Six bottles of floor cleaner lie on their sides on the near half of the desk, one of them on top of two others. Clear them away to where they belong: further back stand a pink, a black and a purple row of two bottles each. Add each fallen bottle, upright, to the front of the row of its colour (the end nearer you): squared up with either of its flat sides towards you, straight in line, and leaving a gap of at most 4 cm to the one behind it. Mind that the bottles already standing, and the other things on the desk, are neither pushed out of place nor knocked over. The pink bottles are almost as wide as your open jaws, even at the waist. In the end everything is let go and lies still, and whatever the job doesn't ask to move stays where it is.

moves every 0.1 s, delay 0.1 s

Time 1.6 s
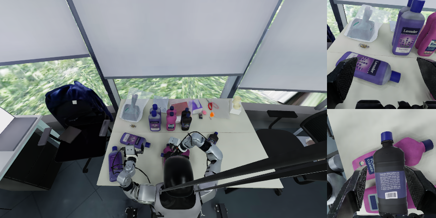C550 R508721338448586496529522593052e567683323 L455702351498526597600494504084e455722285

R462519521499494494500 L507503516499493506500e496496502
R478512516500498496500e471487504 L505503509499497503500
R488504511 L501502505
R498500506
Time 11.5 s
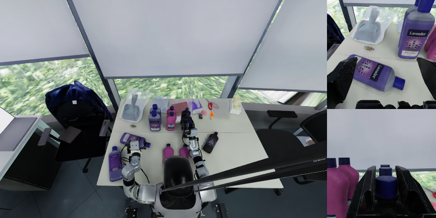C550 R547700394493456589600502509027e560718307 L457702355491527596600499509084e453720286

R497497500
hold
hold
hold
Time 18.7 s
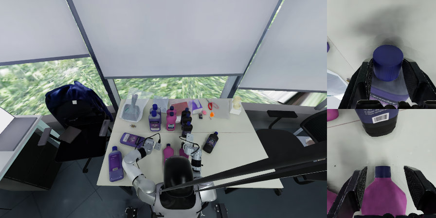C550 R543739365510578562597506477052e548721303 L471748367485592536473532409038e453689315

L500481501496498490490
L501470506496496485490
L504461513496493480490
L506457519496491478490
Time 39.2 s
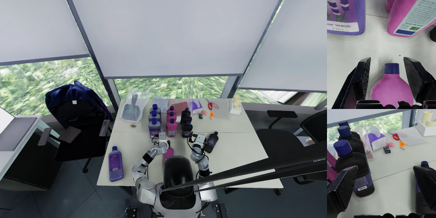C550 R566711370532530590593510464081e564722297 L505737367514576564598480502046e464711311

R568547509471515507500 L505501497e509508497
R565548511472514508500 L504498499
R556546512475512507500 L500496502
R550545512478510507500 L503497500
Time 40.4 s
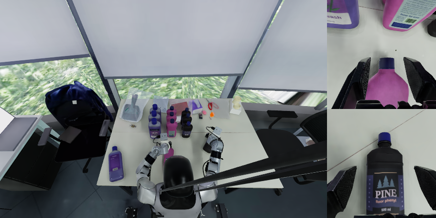C550 R598736378542571556580499440082e573708310 L506737366515576563598480502046e468715310

R503497500
R502498500
hold
hold
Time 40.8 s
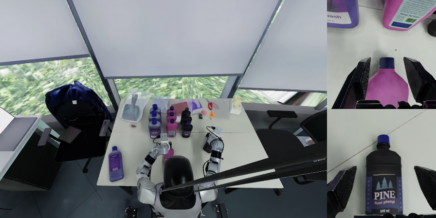C550 R599736378543571556580499440082e574708310 L506737366515576563598480502046e468714310

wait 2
L501507501494501500500
L503513502488502500500
L505520503483503499500
L507524502481504498500
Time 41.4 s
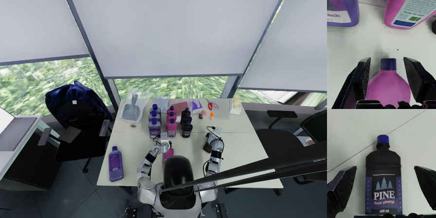C550 R599736378543571556580499440082e574708310 L507740368515582555598481503046e471713312

L506527502484503499500e518493510
L505527501488503499500e519497506
L501518502494501500500
L496509504
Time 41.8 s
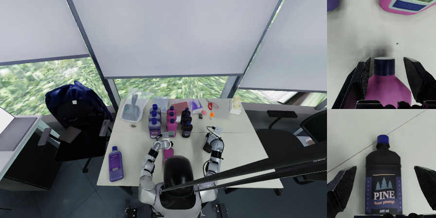C550 R599736378543571556580499440082e574708310 L509749368518590541598479503046e475711315

L500502503
L502499502
L502498501500501500460
L502498501500501500460
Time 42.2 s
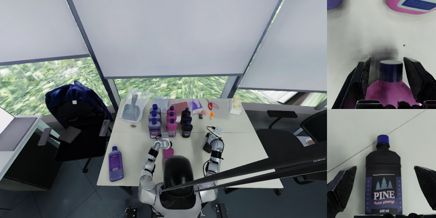C550 R599736378543571556580499440082e574708310 L509750368518590540598479503032e476711315

L501498501500501500468
L501498501500501500469
L501498501500501500469
L500498501500500500469
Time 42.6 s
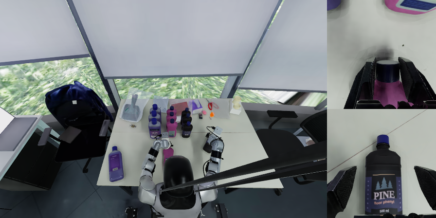C550 R599736378543571556580499440082e574708310 L509750368518590540598480502031e476710315

L500494501503500500490
L500490501505500500490
L501478500511500499490
L501469500516500499490
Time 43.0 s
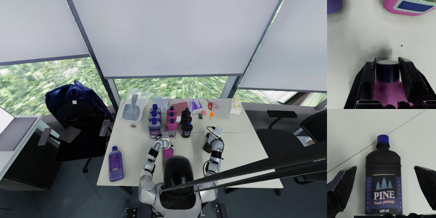C550 R599736378543571556580499440082e574708310 L508747368517588544598481501031e475712314

L502458500521500499490e499516485
L502453501524500499490e502515487
L499451502525499499490
L498451502526499499490
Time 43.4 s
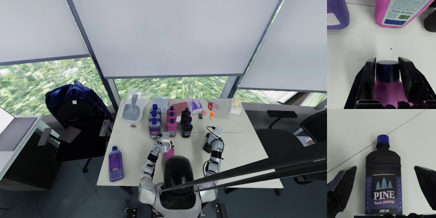C550 R599736378543571556580499440082e574708310 L509734367518575564598481495031e474716310

L499454500525499499490
L499455499525498499490
L500458499525499499490
L500460499525499499490
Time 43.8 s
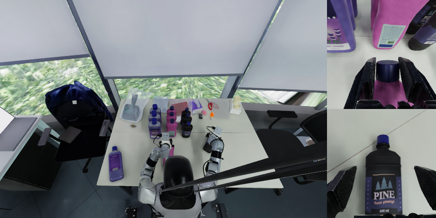C550 R599736378543571556580499440082e574708310 L509719367518553583598483490031e473718307

L500462499525499499490
L500464499525499499490
L500465499526499499490
L499466499526499499490
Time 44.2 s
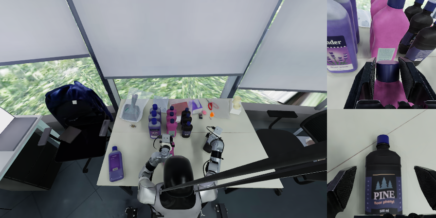C550 R599736378543571556580499440082e574708310 L509708366518528594598488485031e470720304

L499467499526499498490
L499468498526499498490
L499470498526499498490
L499472498527499498490
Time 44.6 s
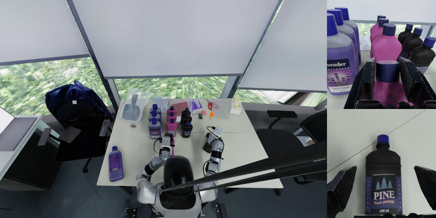C550 R599736378543571556580499440082e574708310 L509700366518502598598493482031e467721301

L499475498527500498490
L499477498528500498490
L499481498525500498490
L499483497523500497490
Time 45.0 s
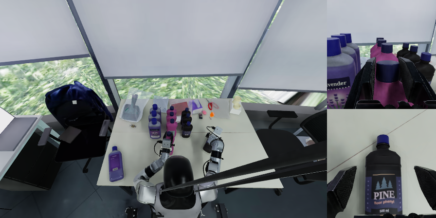C550 R599736378543571556580499440082e574708310 L509696366518475595598499481031e465722298

L498486496518500497490
L498488496513500498490
L499489496509500498490
L499490496506500498490
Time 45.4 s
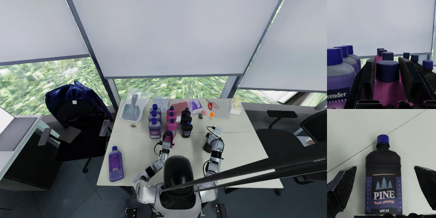C550 R599736378543571556580499440082e574708310 L509695366518464591598502481031e465722297

L499490496505500497490
L499490496504501497490
L499490496504500497490
L499492497503500498490
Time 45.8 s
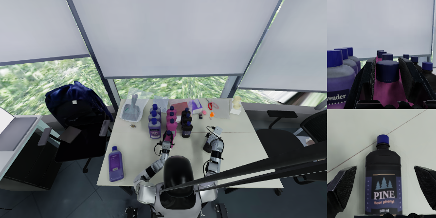C550 R599736378543571556580499440082e574708310 L509694366518462591598501481031e465722297

L498494498
L499496499
hold
hold
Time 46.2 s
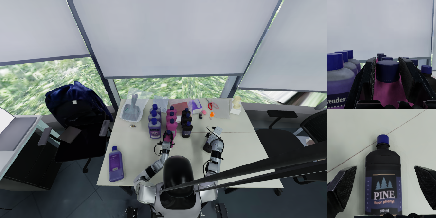C550 R599736378543571556580499440082e574708310 L509692365518460590598500481031e465722297

hold
R503509504 L500496500500500500506
R506518509 L501492500
R509526512 L505488506
R511530513500501498500 L509487512
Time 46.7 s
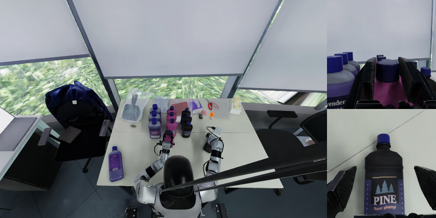C550 R600741380542571556580500440082e573706312 L510690365518459589598501481031e466722299

R511529511 L513492519499501499500
R510527509 L515500524
R507521505 L513507522
R506516502 L510508516499500500500
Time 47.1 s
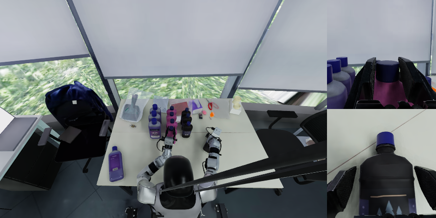C550 R603749384543571556579500439082e572702316 L514687372518458589598499480031e470720303

R503510500 L505511509
R502506499 L503512504
R501505497499499499495 L503511501
R501506496498499499495 L504513500
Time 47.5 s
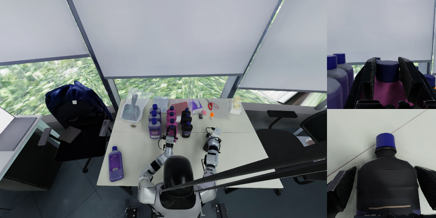C550 R604750385544570557579500439081e570699318 L515691374516459590598498482031e473720304

R500505496498499499493 L503513500
R500506495497500499493 L503513499
R499505496498500500493 L503511499
R499506496498500500493 L504508499
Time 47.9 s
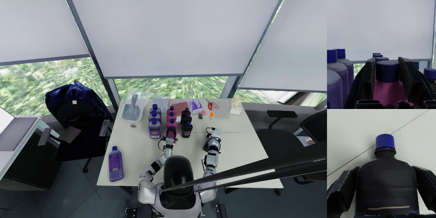C550 R604749385544569557579500439073e571699318 L514695374516459590598499482031e473721303

R499506496498500500493 L503505500
R499506497498500500495 L503504500
R499506497498500500495 L503504500
R499506496498500500506 L503504500
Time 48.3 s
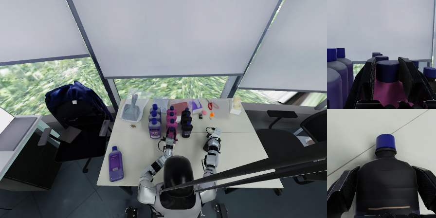C550 R604750385545569557579500439073e571699318 L514695374516458589598498481031e473722303

R499505497 L504504500
R498505497 L503504500
R499506496 L503504500
R499505497 L503504501
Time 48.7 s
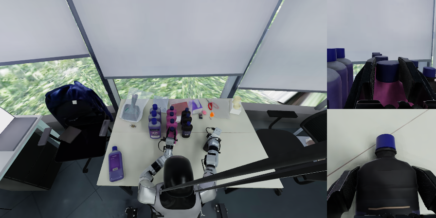C550 R604750385544569557579499439073e571699318 L515695374517457589598499481031e473721303

R499505497 L502504501
R499506497 L501503501
R498505497 L500503501
R498505497 L500503501
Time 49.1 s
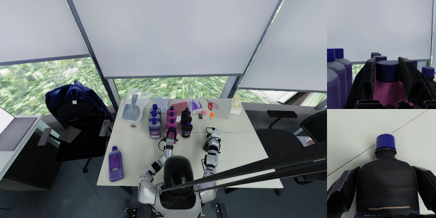C550 R604750385545569557579499439073e571699318 L515695374517457589598499481031e473721303

R498505497 L500503501
R499505497 L500502500
R499506497 L500502500
R499506497 L500502500
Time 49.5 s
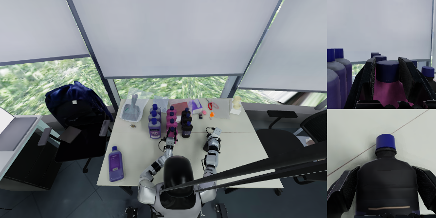C550 R604750385545569557579499439073e571699318 L515695374517457589598499480031e473721303

R499506497 L500502500
R498505497
R499505496
R498505497
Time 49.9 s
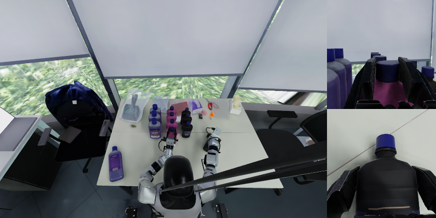C550 R604750385545569557579499439073e570698318 L515695374517457589598499480031e473721303

R498505497
R498506497
R498505497
R498506497
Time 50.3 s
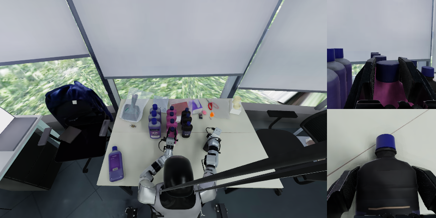C550 R604750385545569557579499439073e571699318 L515695374517457589598499480031e473721303

R498505497
R499506496 L500501500500500500526
R498506497 L499501500500500500526
R498505497 L498498501501500499516
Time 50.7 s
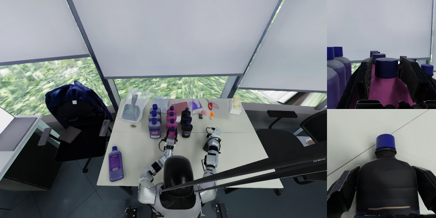C550 R604749385545569557579499439073e571699318 L516697374518459589598500480055e473722303

R498506497 L498496501
R498505497 L498497501
R498506497 L499496500
R498506497 L499497500
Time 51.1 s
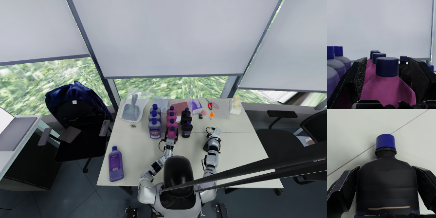C550 R604749385545569557579499439073e571699318 L516696374517458589598499480056e473722303

R498501496497499502500 L500498500
R498496496496499502500
R497482495494499504500
R497468496493500505500
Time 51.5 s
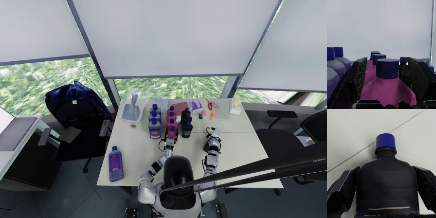C550 R604750383543574553580497440073e572697318 L515696374517458589598499480056e473722303

R498453500494500506500 L499499494
R499441507497500505500 L497499488
R500449508502501503500 L493500475
R501464503503501499500 L491502465498499501500
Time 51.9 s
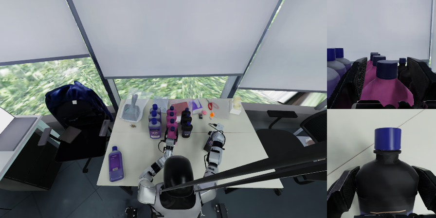C550 R603735382538581546580497440073e574693319 L514696370517458589598498480056e470722300

R502471504510500495500 L478505466493498501500
R502466510517500492500 L466508473488496502500
R501462514523499489500 L447517485480493502500
R499461514524499488500 L436523493475490501500e465491467
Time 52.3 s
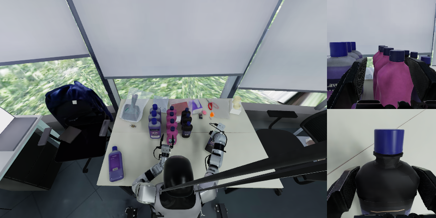C550 R604732381544574551580494440073e575699315 L503699360514470594599499485056e460722290

R498459511526500486500 L429527498472489502500e466486467
R498456508528501486500 L427526499472488501500
R493458501529500486500 L426526499472489502500
R490459495528500485500 L425527498472489502500
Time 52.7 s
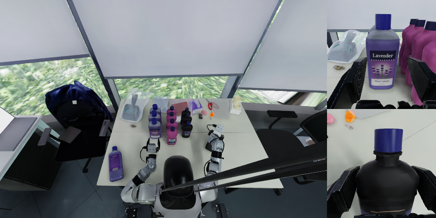C550 R603726381553554566580495440073e574710307 L477709360500504600600499500056e448716281

R486461489528500485500 L424528498472488502500
R484463486528500485500 L422529498471487502500
R484467485527500486500 L420530498471487501500
R484471486525499487500 L419530497471487502500
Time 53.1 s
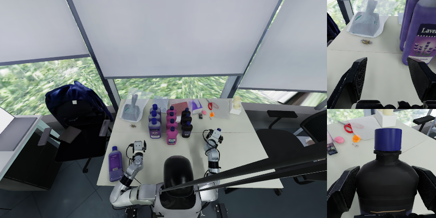C550 R598721375560526576579496439073e573719296 L452718360488537592599504511056e439704277

R488476490520499490500 L420529496472486502500
R491480493515499493500 L421529495472486502500
R495483497511499496500 L423529493472486502500
R497484499508500498500 L426532490472487502500
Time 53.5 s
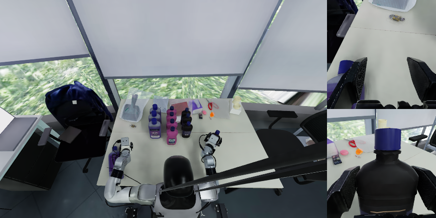C550 R595718372561510578579496439073e572722289 L428726361476561575597511522056e436695282

R499485501506500499500 L436530487475489502500
R500486501506500500500 L443528483478490504500
R500486501506500500500 L460521482484492504500
R500486501506500500500 L473515484489494503500
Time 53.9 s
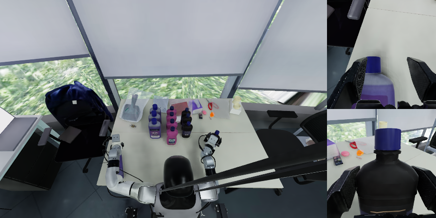C550 R595718372561510579579497439073e572722289 L412732361470576558595517527056e437691291

R501487501505500499500 L485508488494496502500
R502488500505500499500 L489503492497497502500
R502491500503501499500 L492501494498498501500
R501495500 L492500494499498501500
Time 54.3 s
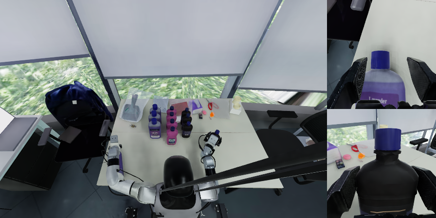C550 R594715372561506579580499439073e572722289 L411734359470578555595518526056e438691293

R501498500 L492500495499497501500
L491499495499497502500
L493497497
L495499497
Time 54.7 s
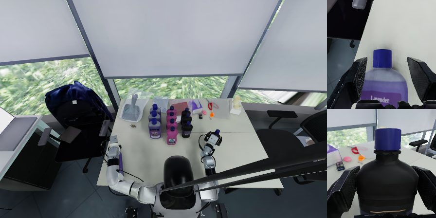C550 R594715372561506579579499439073e572722289 L410735358468578554594519528056e438691293

L497499499
L498500499
hold
hold
